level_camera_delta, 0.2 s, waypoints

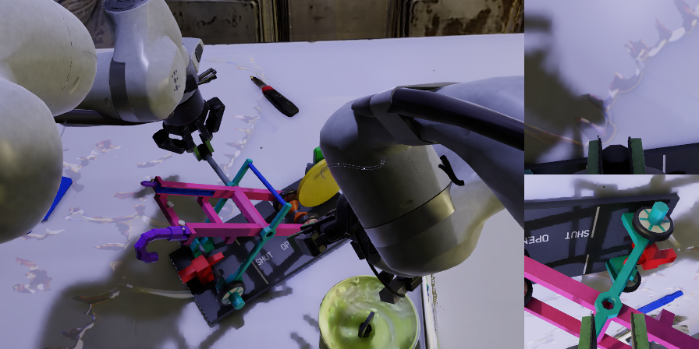R 0 670 416, -61 76 23, -64 -31 -70, 26. L -177 715 644, 9 99 10, 84 -13 52, 19. Camera 846, -7 78 63, 100 9 0

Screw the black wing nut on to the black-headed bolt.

R500500500500500500499 L513500476500498499481
